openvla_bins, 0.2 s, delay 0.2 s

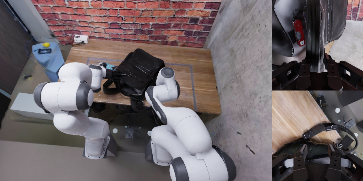R 172 -2 1078, 4 27 96, -68 71 -18, 46. L -108 -117 1176, 81 3 58, 42 -72 -55, 26. Camera 1206, 2 -47 -88

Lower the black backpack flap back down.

128 128 128 128 127 129 138 125 138 141 142 138 124 76
